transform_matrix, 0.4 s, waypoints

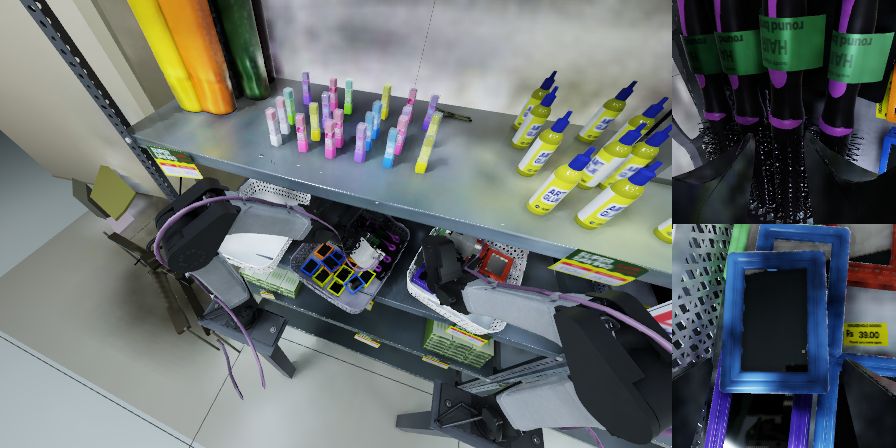R 336 -160 48, 85 -18 -50, -21 -98 -1, 86. L 322 99 60, 45 -47 -76, -73 30 -62, 32. Camera -120 1 700, 58 22 -79, 35 -94 0
right matrix: 0.487 -0.206 0.849 0.336 -0.108 -0.979 -0.175 -0.160 0.867 -0.006 -0.499 0.048; gripper: 0.086
left matrix: -0.516 -0.730 0.448 0.322 -0.830 0.298 -0.471 0.099 0.211 -0.615 -0.760 0.060; gripper: 0.032

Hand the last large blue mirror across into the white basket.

right matrix: 0.488 -0.217 0.845 0.334 -0.110 -0.976 -0.187 -0.162 0.866 -0.002 -0.500 0.047; gripper: 0.087
left matrix: -0.516 -0.729 0.449 0.322 -0.830 0.297 -0.472 0.099 0.211 -0.616 -0.759 0.060; gripper: 0.031
